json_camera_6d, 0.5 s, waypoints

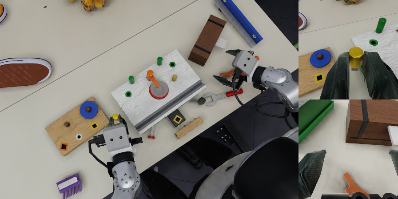R 229 -108 768, -69 -34 64, 49 -87 6, 82. L -87 49 646, -23 -78 59, 97 -23 7, 16. Camera 771, 1 -25 -97
{"right": {"position": [0.229, -0.108, 0.768], "rotation": [-0.538, -0.355, -0.764, 0.485, -0.872, 0.063], "gripper": 0.082}, "left": {"position": [-0.087, 0.049, 0.646], "rotation": [-0.083, -0.584, -0.808, 0.971, -0.231, 0.068], "gripper": 0.016}}

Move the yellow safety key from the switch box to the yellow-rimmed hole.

{"right": {"position": [0.228, -0.108, 0.768], "rotation": [-0.538, -0.354, -0.765, 0.485, -0.872, 0.063], "gripper": 0.082}, "left": {"position": [-0.142, 0.064, 0.685], "rotation": [-0.176, -0.553, -0.814, 0.871, -0.473, 0.132], "gripper": 0.000}}
